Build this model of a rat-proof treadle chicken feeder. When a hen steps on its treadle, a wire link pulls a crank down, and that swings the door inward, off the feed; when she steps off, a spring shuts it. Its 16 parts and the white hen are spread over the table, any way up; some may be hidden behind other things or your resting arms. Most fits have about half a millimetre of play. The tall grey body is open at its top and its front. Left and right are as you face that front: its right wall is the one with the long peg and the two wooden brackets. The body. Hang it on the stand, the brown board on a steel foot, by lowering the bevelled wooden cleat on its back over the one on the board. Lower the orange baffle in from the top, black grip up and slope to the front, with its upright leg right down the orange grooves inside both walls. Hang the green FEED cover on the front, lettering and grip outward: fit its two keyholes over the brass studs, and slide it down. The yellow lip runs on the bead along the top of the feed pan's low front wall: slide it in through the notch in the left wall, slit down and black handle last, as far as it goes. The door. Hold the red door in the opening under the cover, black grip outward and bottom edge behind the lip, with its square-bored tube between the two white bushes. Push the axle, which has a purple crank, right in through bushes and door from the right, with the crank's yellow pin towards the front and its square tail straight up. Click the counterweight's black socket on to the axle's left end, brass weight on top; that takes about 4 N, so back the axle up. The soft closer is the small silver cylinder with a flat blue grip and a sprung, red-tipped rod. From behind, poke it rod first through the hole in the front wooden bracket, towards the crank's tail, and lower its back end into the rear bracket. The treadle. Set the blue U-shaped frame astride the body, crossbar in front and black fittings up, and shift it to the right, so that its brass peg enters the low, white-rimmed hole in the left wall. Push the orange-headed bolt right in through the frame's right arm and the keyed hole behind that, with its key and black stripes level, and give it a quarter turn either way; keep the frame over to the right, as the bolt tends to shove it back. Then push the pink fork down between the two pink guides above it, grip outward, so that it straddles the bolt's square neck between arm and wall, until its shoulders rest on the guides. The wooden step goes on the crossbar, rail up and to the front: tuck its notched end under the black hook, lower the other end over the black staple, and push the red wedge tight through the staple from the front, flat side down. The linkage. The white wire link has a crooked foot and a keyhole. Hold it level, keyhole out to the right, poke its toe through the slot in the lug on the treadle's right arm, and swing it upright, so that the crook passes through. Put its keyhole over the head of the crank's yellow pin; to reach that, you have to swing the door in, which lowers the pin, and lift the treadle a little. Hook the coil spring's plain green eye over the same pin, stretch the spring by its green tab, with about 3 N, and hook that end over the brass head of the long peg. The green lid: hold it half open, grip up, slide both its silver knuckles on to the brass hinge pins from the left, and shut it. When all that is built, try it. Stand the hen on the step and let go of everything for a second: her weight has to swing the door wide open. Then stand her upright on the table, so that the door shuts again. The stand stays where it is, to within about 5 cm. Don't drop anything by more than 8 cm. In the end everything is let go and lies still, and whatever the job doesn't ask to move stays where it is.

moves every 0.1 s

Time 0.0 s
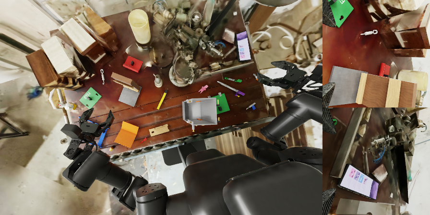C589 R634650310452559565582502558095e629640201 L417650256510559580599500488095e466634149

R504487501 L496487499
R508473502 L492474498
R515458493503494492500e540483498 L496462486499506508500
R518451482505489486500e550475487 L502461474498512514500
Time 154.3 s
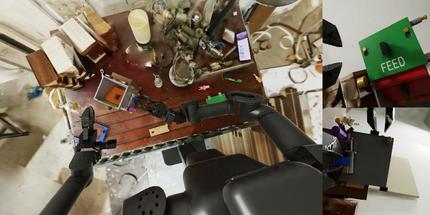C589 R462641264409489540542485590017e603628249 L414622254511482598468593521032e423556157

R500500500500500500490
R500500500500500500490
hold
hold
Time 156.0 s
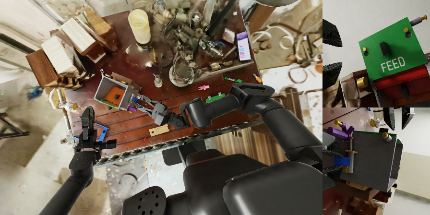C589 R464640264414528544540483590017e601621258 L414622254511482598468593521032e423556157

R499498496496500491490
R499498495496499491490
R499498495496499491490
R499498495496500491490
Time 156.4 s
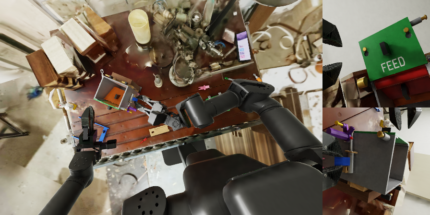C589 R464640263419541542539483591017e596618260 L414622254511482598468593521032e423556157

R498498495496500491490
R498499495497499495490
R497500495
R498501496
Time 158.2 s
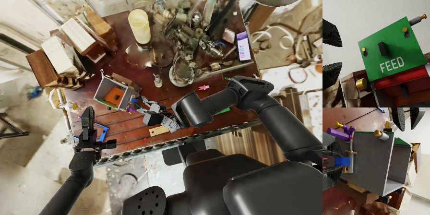C589 R464639262422547541538483591017e592614262 L414622255511482598468593521032e423556157

R499501496
R499501496
R499501496
R499501496
R499501496
R499501497
R500501498
R500501498
hold
R500501499499502500508
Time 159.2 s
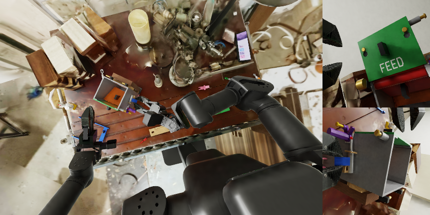C589 R463639261422547541538483591017e591615262 L414622255511482598468593521032e423556157

R501501498499504500500
R500501498499503500500
hold
R501499499
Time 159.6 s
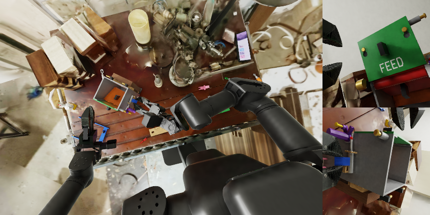C589 R464639261423548543541484590017e590615261 L414622255511482598468593521032e423556157

R501496499
R501495499
R501493499e500493506
R500492500e499491507
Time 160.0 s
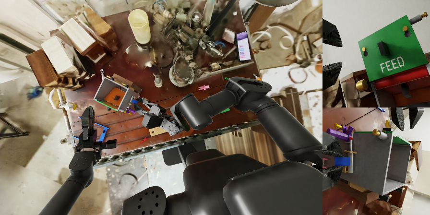C589 R464639260424549543541485590017e590615262 L414622255511482598468593521032e423556157

R500492501501500501508
R500493502
R499495502
R499496502
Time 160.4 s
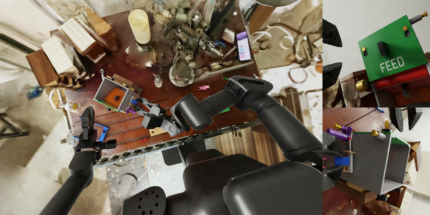C589 R464638260424548543540484590017e590613263 L414622255511482598468593521032e423556157

R499496502
R499496502
R499496502
R499496502
R500497502
R500497502
R500498502
R500499502
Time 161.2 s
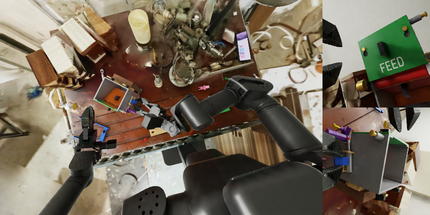C589 R464637260423548543541485590017e589613263 L414622255511482598468593521032e423556157

R500500502
R500500502
R500500502
R500500502
R500500502
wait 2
R501500501500502498490
R501500500499504496490
R500500498499504496484
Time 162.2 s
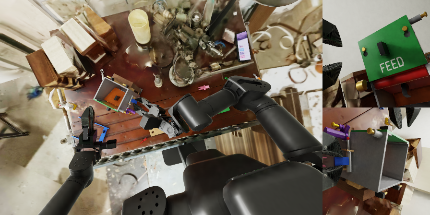C589 R464636260427550546544484588017e587613262 L414622255511482598468593521032e423556157

R500501497499502496484
R501502497499501498484e495494503
R501501498e499495504
hold
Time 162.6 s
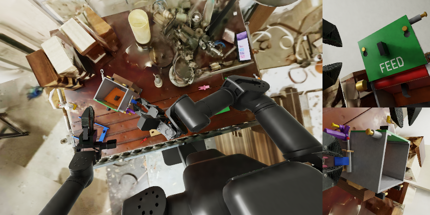C589 R464636260429552547545484588017e585612262 L414622255511482598468593521032e423556157

R501501499
R501502499
R501502499
R501501499
R501501499
R501502499
R501502499
R501501499
R501501499
R501502499
R501502499
R501502499
R501501499
R501502499
R501502499
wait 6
R500501499498501501490
R500502498496502503490
R499502498497501502490
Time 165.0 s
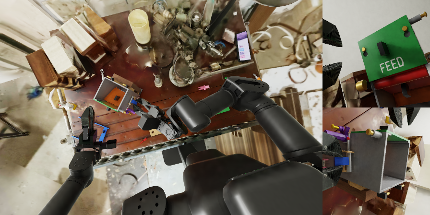C589 R464637259428552546546487588017e586613262 L414622255511482598468593521032e423556157

R500502498
R499501498e500494504
R499501497e499493505
R500500500
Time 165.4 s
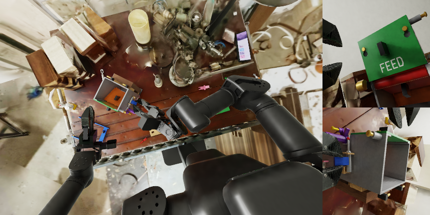C589 R464637258428552546547488588017e586612263 L414622255511482598468593521032e423556157

R500500500
hold
hold
R499501499499500501490
R498501498498501501490
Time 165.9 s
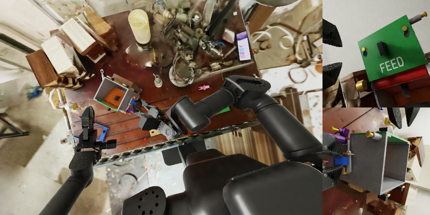C589 R464637258428552545547489588017e586612263 L414622255511482598468593521032e423556157

R499502498495501501490
R499501499492500501490
R500501501491500502490
R501501502491501502490
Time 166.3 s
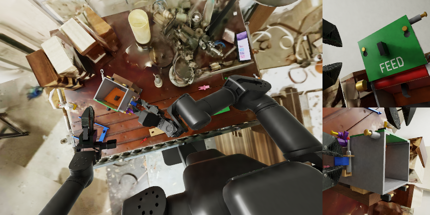C589 R463637257426555539546499589017e587612263 L414622255511482598468593521032e423556157

R501501502492501501490e505494506
R501500502492501500490e504491507
R501500503496500499490
R501501503
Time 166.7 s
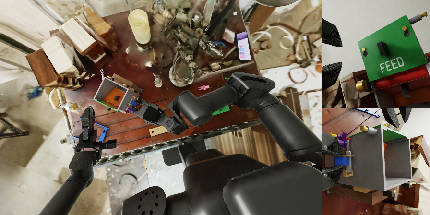C589 R463637257426558535547507588017e588610264 L414622255511482598468593521032e423556157

R501501503
R501501503
R501501503
R501501502
R501501502
R501501502
R501501502
R501501502
R501501502
R501501502
R501501503
R502500504
R502500504
R501500503
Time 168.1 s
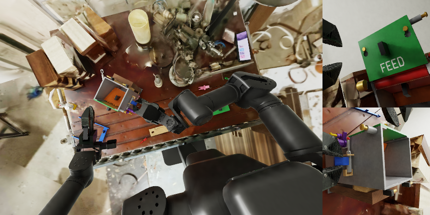C589 R464637258426558534547507588017e589610265 L414622255511482598468593521032e423556157

R501500502
R501500502
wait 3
R500500501500501500514
R500500501500501500511
R500500500500500501509
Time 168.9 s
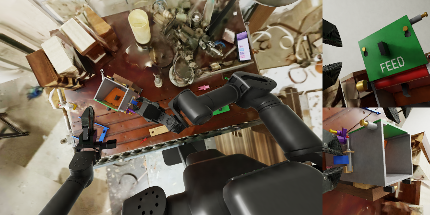C589 R464638259427559536548506587024e589610265 L414622255511482598468593521032e423556157

R499499497
R498498496
R498498495
R498498495
R498498496
R498498495
R498498495
R498498496
R498498495
R498498495
R498498496
R498498495
R498498495
R498498495
R498498495
R498498496
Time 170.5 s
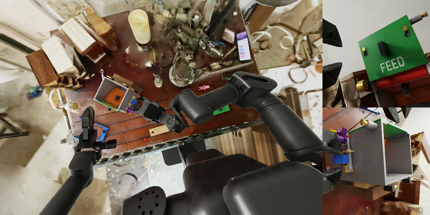C589 R464638259427558536548507588026e589610265 L414622255511482598468593521032e423556157

R498499496
R498499497
R499499497
R499499498
R499499498
R499499498
R499499498
R499499498
R499499498
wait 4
R505496497 L499499496501496493524
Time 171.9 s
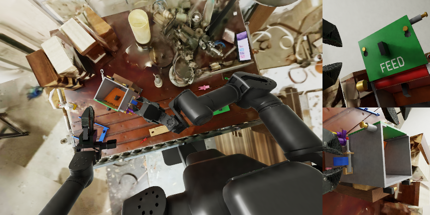C589 R464637258426558535547507588026e589610265 L413622254509481598470593521034e424556157

R509493495 L497497492502492487524
R515489495 L498496487503488480518
R519486494 L497494485504486476507
R516488495e509491508 L498495486504485474500
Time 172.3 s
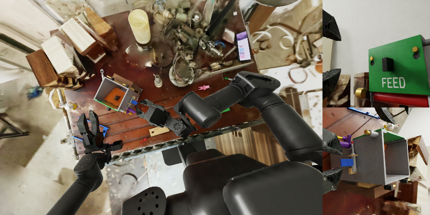C589 R470633255426558534547508588026e592610266 L411620249485477596494597522054e424555155

R512491497e507490508 L495496487504484475500
R507495501 L495499488504485475500e505499486
R503498502 L493502489504485474500e505501484
R501500502 L491505490504484474500
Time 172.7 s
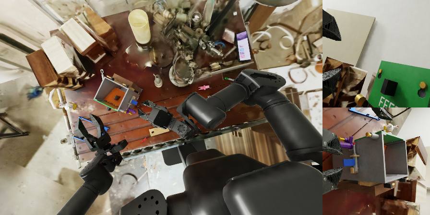C589 R472631254426558535547508588026e594608267 L408621244455483588524592530054e426554151

R501500502e500491505 L491508491504484475500
R501500502e500490506 L490513491505485475500
R501500503 L489517491505485475500
R501500502 L488523491504484475500
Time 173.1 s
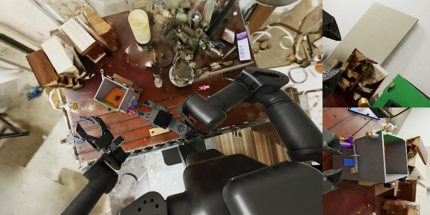C589 R472631254426558535547508588026e594606269 L402628239432499573547576545055e426556150

L489525492504484475500e500511494
L489529492505485474500e500512495
R500500502e500491505 L489530492505485474500
R500500502e500489506 L489533490504484475500
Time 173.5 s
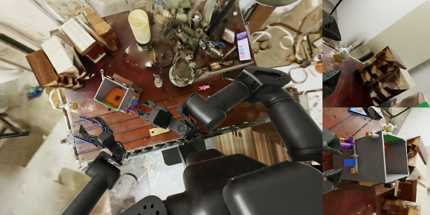C589 R472631254426558535547508588026e594605269 L398641235421524556559552562055e426560149

R501499502 L491534489504484476500
R501500502 L494534488504485476500
L496533487504485475500
L500528486504484475500
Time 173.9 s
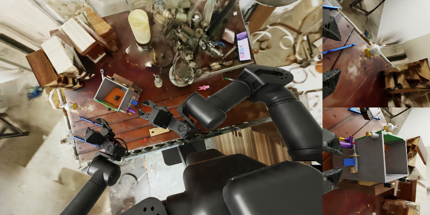C589 R472631254426558535547507588026e594603270 L396656229424551539557526578055e426561148

L503523485505484476500
Re500492504 L511515485505484476500
Re499491505 L516510482504484476500
L516500489504489482500
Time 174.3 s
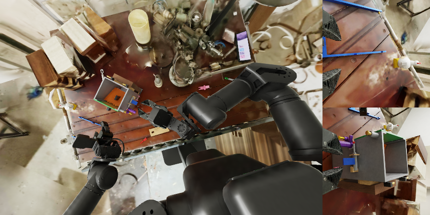C589 R472631255426558535548507588026e594601271 L401664222438574527542503590055e428557144

L513495492503492488500
L507495497502496494500
L502496501
hold
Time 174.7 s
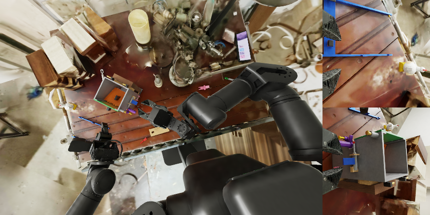C589 R472631255426558535547507588026e594601271 L404662220443578525538497593055e430555141

hold
hold
L493509504499500501477
L487518507499499501477
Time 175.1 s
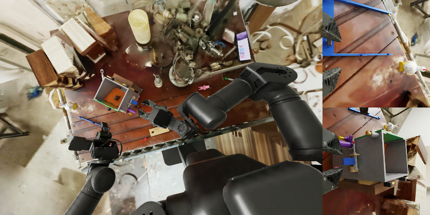C589 R472631255426558535547507588026e594601271 L402664221443578525538498593045e429556142

L483522508499499501482
L483522506499499501493
L485519505
L488518504
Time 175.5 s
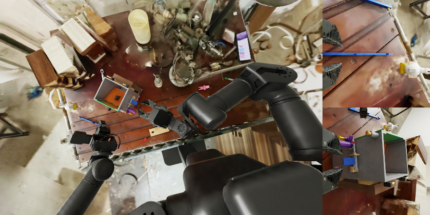C589 R472631255426558535547507588026e594601271 L396672224442578524537499593033e426562148

L491513502
L494509501
L497505500
L499502499
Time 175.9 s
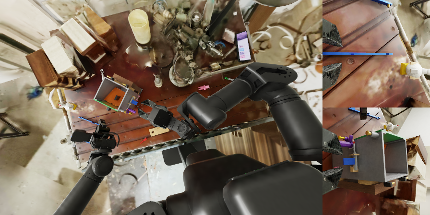C589 R472631255426558535547507588026e594601271 L394675225442577524537499593033e425564150

L499501498
L499501498
L499501498
L499501498
L499501498
L500501498
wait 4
L500500500499500500468
L500500500499500500468
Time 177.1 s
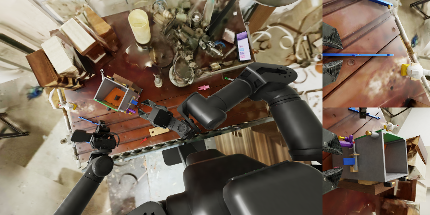C589 R472631255426558535547507588026e594601271 L394675225442578523537500593014e425564150

L499500501500500500477
L499500501500500500495
hold
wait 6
R514500503496499504528 L501492501
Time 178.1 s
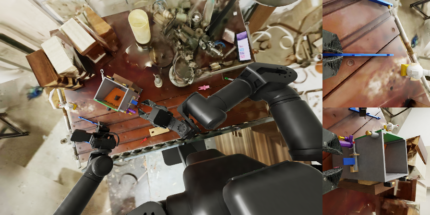C589 R473631254425557534546509588029e597602271 L394675225442578523537500593005e425564149

R527501507491499509528 L501484500
R538505514489501512522 L499479501
R541507514489501512509 L498480501
R543509513489502512500 L499487502
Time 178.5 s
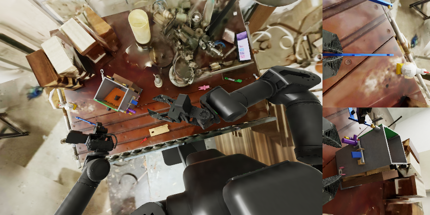C589 R485630258415547524541530586053e622606267 L394669225442578523537500593005e427561146

R543508515489502513500e570511466 L499494501
R545510513489502513500e568506459 L500498500
R547511515489504513500
R548512514489505514500
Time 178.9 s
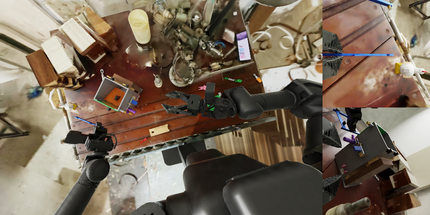C589 R502630263406530519533551580054e648606252 L394668225442578523537500593005e427560146

R549513514490505514500
R552515513490505515500
R554516515490507515500
R558520514491509515500
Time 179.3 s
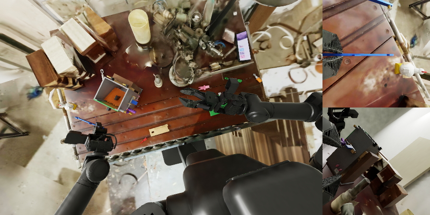C589 R521631269403507524522568570054e664600238 L394668225442578523537500593005e427560146

R561519514491510516500e521491466
R564521514492511514500e517493469
R565519515493513513500
R564518513494514511500
